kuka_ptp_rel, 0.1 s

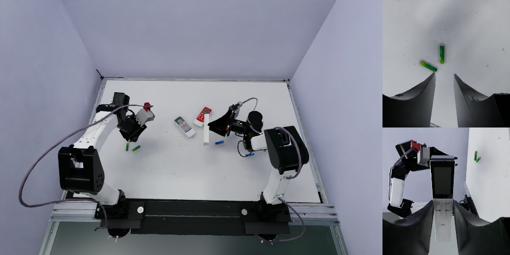R joints 10 109 40 66 -61 90, 340 -77 159, 32 95 -3, -5 -1 -100, 27. L joints -4 89 67 -55 16 48, 298 270 112, 20 -27 -94, -80 -60 0, 25. Camera -148 0 962, 51 1 -86, 2 -100 0

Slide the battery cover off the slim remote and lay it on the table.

R: PTP_REL {A1 -0.05, A2 0.06, A3 0.01, A4 -0.06, A5 0.03, A6 -0.09}
R: GRIP(0.0)
L: GRIP(25.1)
